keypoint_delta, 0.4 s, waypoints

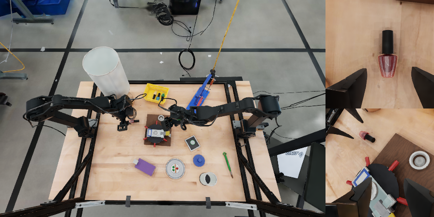R 7 810 293, -69 70 19, 65 48 58, 33. L -210 889 331, 33 94 2, 6 0 -100, 47. Camera 932, -1 91 41, 100 1 0

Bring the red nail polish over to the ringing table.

R492493511494490518507505501 L500500500500500497499499506
